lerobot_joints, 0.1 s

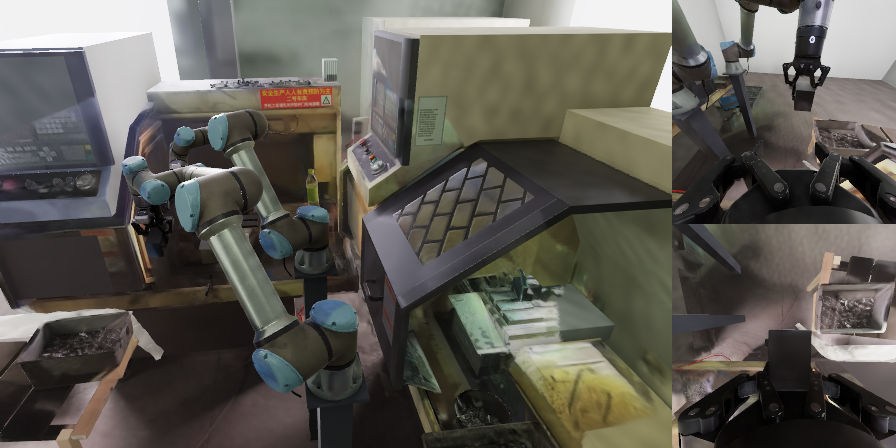R joints 216 -45 57 -110 -96 36, -562 318 469, 1 16 -99, -100 0 -1, 52. L joints 218 -51 68 -58 -63 21, -525 534 491, 5 -81 -58, -100 -8 3, 83. Camera -108 -1063 1223, 13 88 -47, 99 -14 0
{"right_j1.pos": 215.9, "right_j2.pos": -44.8, "right_j3.pos": 57.2, "right_j4.pos": -109.6, "right_j5.pos": -96.1, "right_j6.pos": 36.2, "right_grip.pos": 60, "left_j1.pos": 218.3, "left_j2.pos": -51.3, "left_j3.pos": 68.4, "left_j4.pos": -58.0, "left_j5.pos": -62.9, "left_j6.pos": 20.7, "left_grip.pos": 95}

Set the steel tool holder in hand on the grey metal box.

{"right_j1.pos": 216.0, "right_j2.pos": -45.1, "right_j3.pos": 57.1, "right_j4.pos": -109.9, "right_j5.pos": -96.2, "right_j6.pos": 36.2, "right_grip.pos": 14, "left_j1.pos": 220.6, "left_j2.pos": -44.9, "left_j3.pos": 66.0, "left_j4.pos": -44.0, "left_j5.pos": -54.1, "left_j6.pos": 13.3, "left_grip.pos": 95}
